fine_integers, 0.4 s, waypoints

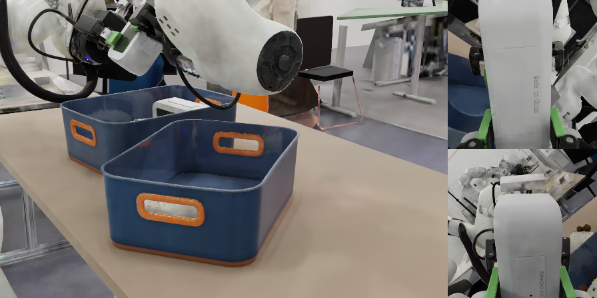R 437 89 222, 2 100 -1, 77 -2 -64, 47. L 416 126 197, -3 -100 4, -77 5 64, 47. Camera 34 -756 327, 51 80 -30, 84 -54 1
43724,8871,22156,-14769,-6703,-6987,4697,41591,12603,19697,14104,-6917,6710,4725

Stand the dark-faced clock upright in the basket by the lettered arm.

43642,8781,22177,-14767,-6711,-6978,698,41616,12798,19654,14150,-6846,6701,8320
